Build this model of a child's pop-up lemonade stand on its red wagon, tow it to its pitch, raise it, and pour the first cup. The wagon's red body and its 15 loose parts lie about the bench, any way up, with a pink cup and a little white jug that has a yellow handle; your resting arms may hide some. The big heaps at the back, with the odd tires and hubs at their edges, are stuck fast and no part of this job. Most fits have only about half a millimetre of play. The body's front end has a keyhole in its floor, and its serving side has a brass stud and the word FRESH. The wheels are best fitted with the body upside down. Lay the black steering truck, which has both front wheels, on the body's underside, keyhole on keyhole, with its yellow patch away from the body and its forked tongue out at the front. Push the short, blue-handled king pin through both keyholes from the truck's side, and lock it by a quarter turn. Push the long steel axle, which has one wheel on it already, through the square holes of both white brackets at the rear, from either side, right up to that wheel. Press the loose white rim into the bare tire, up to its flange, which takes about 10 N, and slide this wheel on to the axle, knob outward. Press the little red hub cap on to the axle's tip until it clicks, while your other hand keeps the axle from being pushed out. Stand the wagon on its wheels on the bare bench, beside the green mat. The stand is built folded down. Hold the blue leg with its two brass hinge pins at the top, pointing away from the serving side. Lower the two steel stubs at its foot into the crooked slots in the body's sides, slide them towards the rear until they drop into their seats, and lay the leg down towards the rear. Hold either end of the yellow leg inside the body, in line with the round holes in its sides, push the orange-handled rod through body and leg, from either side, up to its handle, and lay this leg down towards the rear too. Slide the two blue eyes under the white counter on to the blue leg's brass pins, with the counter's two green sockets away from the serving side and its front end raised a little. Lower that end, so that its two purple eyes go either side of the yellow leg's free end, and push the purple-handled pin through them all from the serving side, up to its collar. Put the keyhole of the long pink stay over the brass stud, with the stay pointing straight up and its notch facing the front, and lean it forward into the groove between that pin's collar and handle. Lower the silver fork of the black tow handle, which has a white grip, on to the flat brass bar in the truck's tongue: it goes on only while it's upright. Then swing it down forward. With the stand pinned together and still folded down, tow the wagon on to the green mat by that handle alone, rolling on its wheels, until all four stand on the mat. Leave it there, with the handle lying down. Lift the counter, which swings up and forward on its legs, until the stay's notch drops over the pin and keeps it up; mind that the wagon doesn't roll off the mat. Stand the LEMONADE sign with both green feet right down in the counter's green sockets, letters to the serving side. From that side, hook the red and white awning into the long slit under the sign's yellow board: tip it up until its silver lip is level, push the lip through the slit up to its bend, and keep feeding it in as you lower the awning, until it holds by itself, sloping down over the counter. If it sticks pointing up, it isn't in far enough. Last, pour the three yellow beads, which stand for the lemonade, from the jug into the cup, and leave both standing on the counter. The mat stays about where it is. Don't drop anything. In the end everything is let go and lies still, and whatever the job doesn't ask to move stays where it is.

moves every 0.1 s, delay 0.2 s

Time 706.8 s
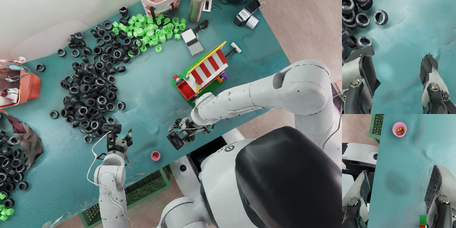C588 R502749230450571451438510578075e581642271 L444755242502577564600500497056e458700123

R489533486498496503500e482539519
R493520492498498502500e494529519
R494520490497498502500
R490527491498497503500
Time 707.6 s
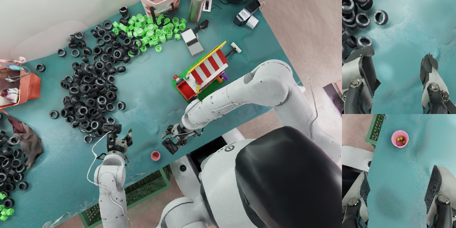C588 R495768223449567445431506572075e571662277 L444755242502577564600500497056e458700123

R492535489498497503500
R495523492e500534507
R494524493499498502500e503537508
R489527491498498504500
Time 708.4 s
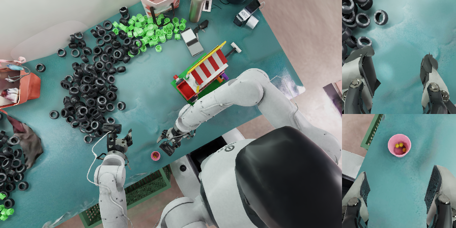C588 R489791217449561439424502565075e566690278 L444755242502577564600500497056e458700123

R495516494
R496514495499499501500
R498511496e506521500
R498509497499499501500e508521502
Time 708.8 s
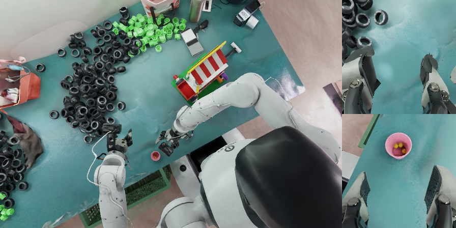C588 R486796215449558437423501564075e567699277 L444755242502577564600500497056e458700123

R497506497
R497506498
R498506498500500501500
R499507497e505514499
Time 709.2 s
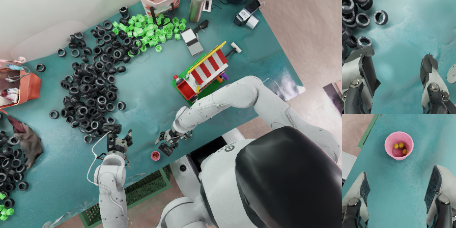C588 R486799214449557436423501563075e569705277 L444755242502577564600500497056e458700123

R500506497499499501500e506514500
R499502499
hold
hold
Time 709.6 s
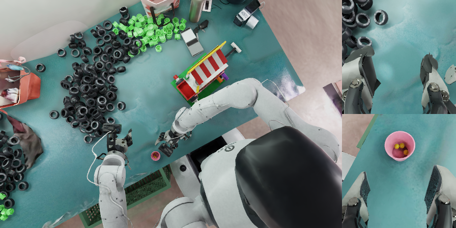C588 R485801213449556435422500562075e569709276 L444755242502577564600500497056e458700123

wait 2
R493508490
R488514482
R489515477500500500500
R493511485e501519488
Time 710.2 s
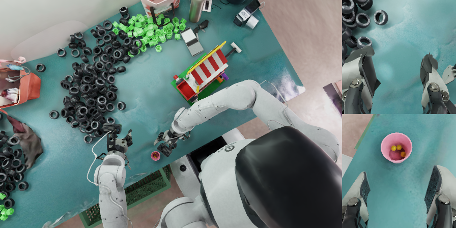C588 R482804210448556435422500563075e569712274 L444755242502577564600500497056e458700123

R494509489e504519491
R492507491
R493507492
R495506492
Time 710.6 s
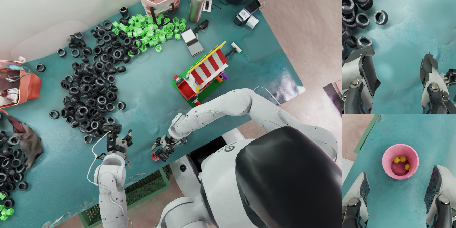C588 R479808205448556436422500563075e567718268 L444755242502577564600500497056e458700123

R496505494
R497505494e504512494
R498503496e507512497
R497502496
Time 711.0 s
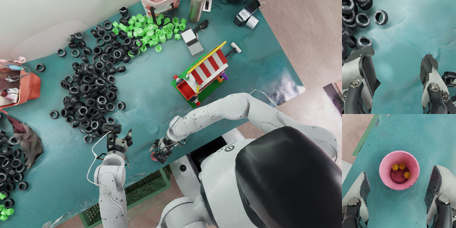C588 R478810203448557436422499562075e567721265 L444755242502577564600500497056e458700123

R497503497
R497503495
R498502496500500500460
R500501498500500500460e503505499
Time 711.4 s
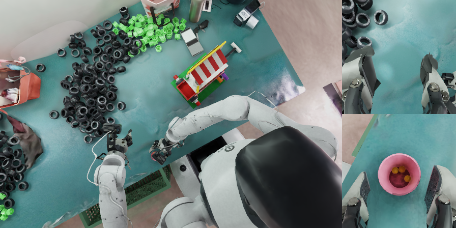C588 R476811202448556436422500563075e568724263 L444755242502577564600500497056e458700123

R501500499500500500460e503504500
R500500499499501500460
R500500500500500500460
R500500500500500500460
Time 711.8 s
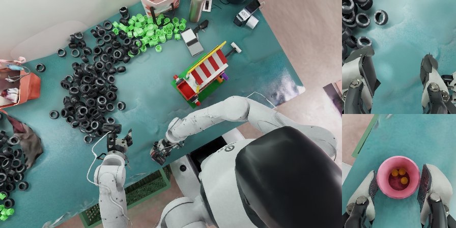C588 R476811201448556436422500563053e568725262 L444755242502577564600500497056e458700123

hold
hold
hold
hold
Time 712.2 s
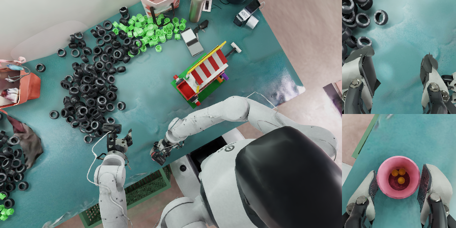C588 R476811201448556436423500563053e569724265 L444755242502577564600500497056e458700123

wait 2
R501480501
R502460502
R509447507500498500490
R518445510500497499490
R524446508500496499490e523475536
R526446503500494498490e523477530
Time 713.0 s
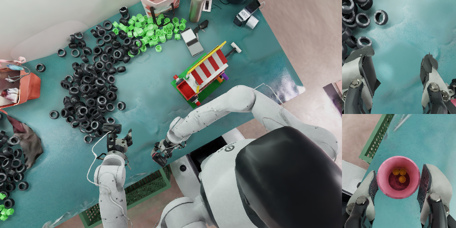C588 R481794203450557435421502562053e573715275 L444755242502577564600500497056e458700123

R529447499499493498490
R530448499500492498490
R532465503501492498490
R531477507502493499490
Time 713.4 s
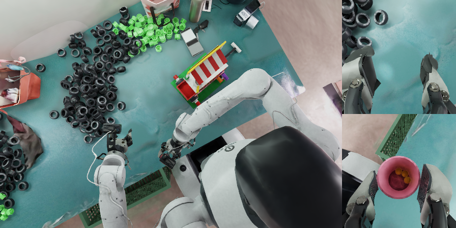C588 R494773203459559430416506554053e581705286 L444755242502577564600500497056e458700123

R528486508502495498490
R527498511501496499490
R528509515501496499490
R530515517502496498490
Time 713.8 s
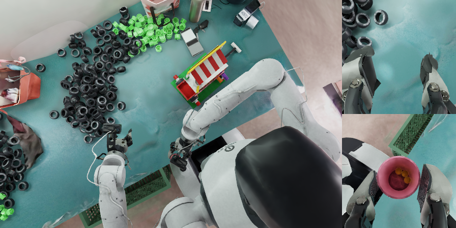C588 R506767205466560428412506546053e588698291 L444755242502577564600500497056e458700123

R519509511
R519509512501499499490e518504505
R525512515501498499490e523505506
R529515517501498498490
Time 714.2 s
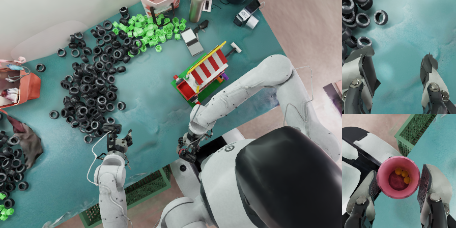C588 R515772211470563428410506543053e595697294 L444755242502577564600500497056e458700123

R520509511
R519509512501498499490
R524511516
R528514521501499498490
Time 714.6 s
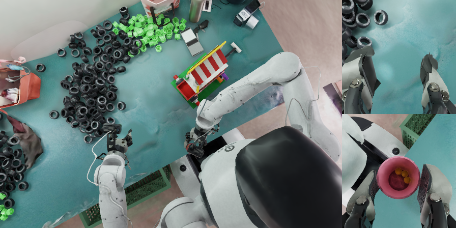C588 R525776216474564428408507540053e603698296 L444755242502577564600500497056e458700123

R519509514
R518508514501499499490
R523510517501499499490
R527513522502500498490
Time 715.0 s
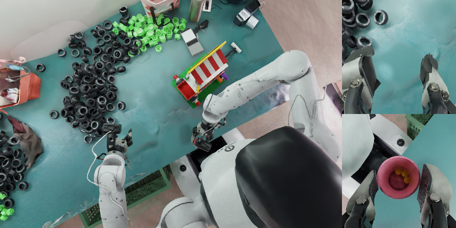C588 R534781223476566428408508538053e611698297 L444755242502577564600500497056e458700123

R518508515
R518507515501500498490
R523508519
R527511523501501498490
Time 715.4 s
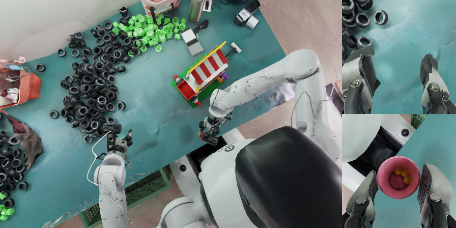C588 R542785229478568430408509538053e618697298 L444755242502577564600500497056e458700123

R517507516
R517505517501502499490
R522506521501502499490
R527508525501502498490e518489498
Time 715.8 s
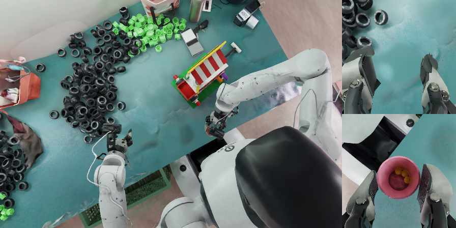C588 R552788237479569431408511538053e626695297 L444755242502577564600500497056e458700123

R517505517e507488500
R517504520501502498490
R522503523501503498490
R526505528501505498490
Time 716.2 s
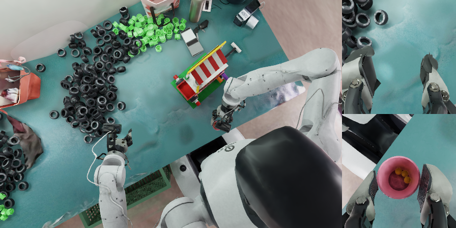C588 R560790245479570431409512540053e633693296 L444755242502577564600500497056e458700123

R517503518500503499490
R516502519501504499490e507486499
R520500524501505499490e510483498
R526501530502505498490
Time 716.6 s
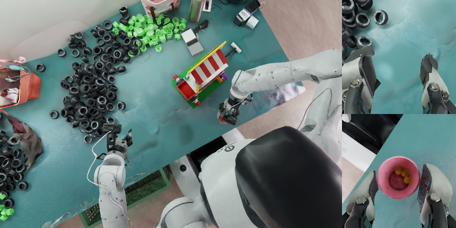C588 R569792253477570432412514545053e640690294 L444755242502577564600500497056e458700123

R517500520501504499490
R515498520501505499490
R519496525501507499490e512486495
R522496531501509500490e513484494
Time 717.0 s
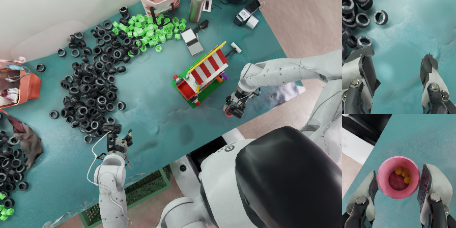C588 R577791262474572435415515550053e645686293 L444755242502577564600500497056e458700123

R515498522501505499490
R513496522502507500490
R515491527502510501490
R518491533502512501490e516488490
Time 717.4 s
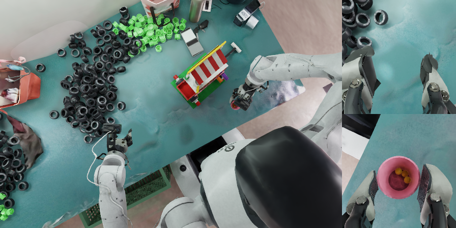C588 R583790272468572439420514559053e650681290 L444755242502577564600500497056e458700123

R510493522501508501490e503487497
R509491523502508500490
R508487528502512502490
R508487530502513503490
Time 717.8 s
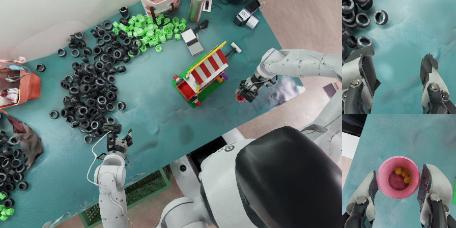C588 R589787282460573445429512569053e656678286 L444755242502577564600500497056e458700123

R504484532502515504490e511490490
R501479537503518505490e511488489
R499480538503517505490
R494482536502516505490
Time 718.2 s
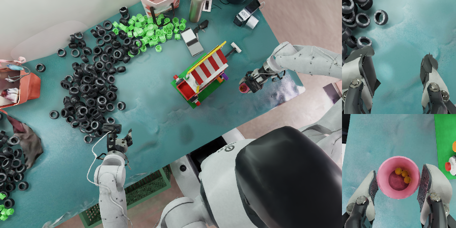C588 R591780295445572458445507584053e662676282 L444755242502577564600500497056e458700123

R495488525502511504490
R492488523501510505490
R487485527500513506490e494491503
R488486525501511505490e492489505
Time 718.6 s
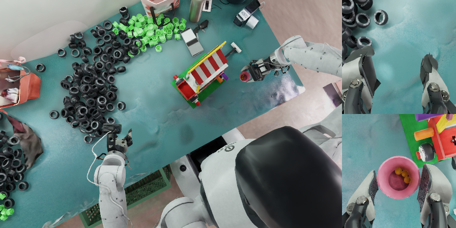C588 R588774307433568471462502592053e664675279 L444755242502577564600500497056e458700123

R483481524499510505490
R474472528498513508490
R477480519499508506490
R486492506500502502490
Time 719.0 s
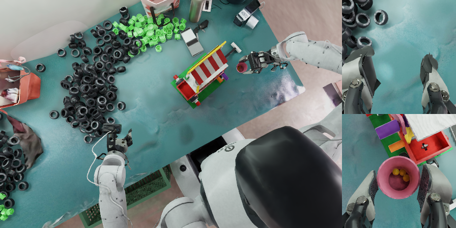C588 R580765318422560484480501598053e662672281 L444755242502577564600500497056e458700123

R491498501500501501490
R492498500
R493499500e492494504
R493498500e492493505
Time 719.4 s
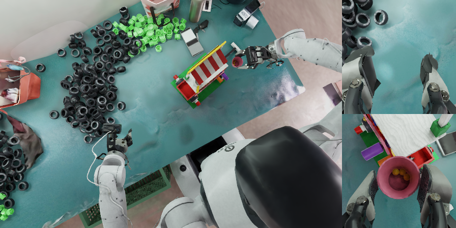C588 R575763320420558486483500599053e660671282 L444755242502577564600500497056e458700123

R494499499499501500490
R494499500
R497500500
hold
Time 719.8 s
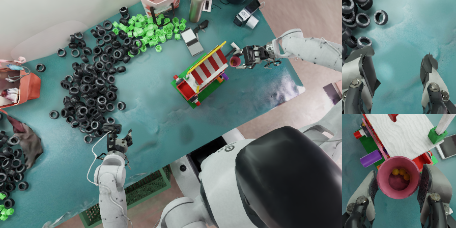C588 R572762320419558486484501599053e658670283 L444755242502577564600500497056e458700123

hold
hold
R487500498
R477500497501500499490
R476499494
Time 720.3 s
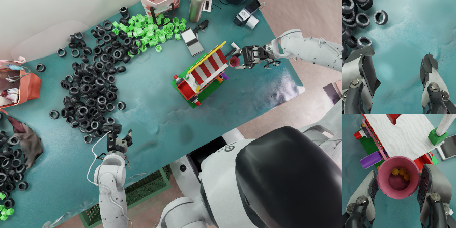C588 R571762321419558487485501599053e657669284 L444755242502577564600500497056e458700123

R481500495500499498490
R485501496
R491500497
R493501497
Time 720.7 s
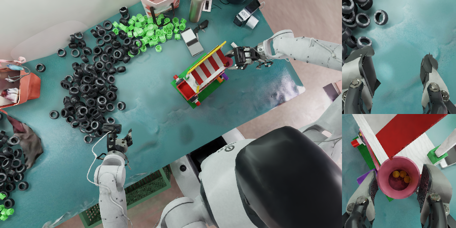C588 R562762319421560487484500599053e652667287 L444755242502577564600500497056e458700123

R493502498
R493502498
R493503498500500499490
R493502498
